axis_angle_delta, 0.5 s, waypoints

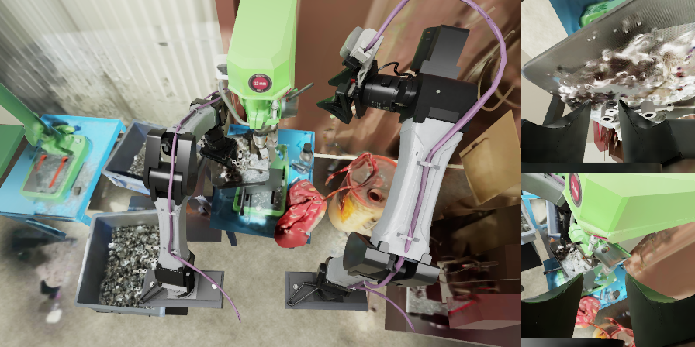R 330 -147 422, 54 79 -30, 84 -46 30, 52. L 394 94 25, -4 -4 -100, 92 -38 -2, 34. Camera -82 -18 831, 48 1 -88, 2 -100 0

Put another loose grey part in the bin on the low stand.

right position: -0.1 0.1 -0.1; rotation: -0.59 -0.45 -0.67 0.2; gripper: 5.2
left position: 0.2 0.0 0.2; rotation: -0.15 -0.97 0.19 0.8; gripper: 3.5
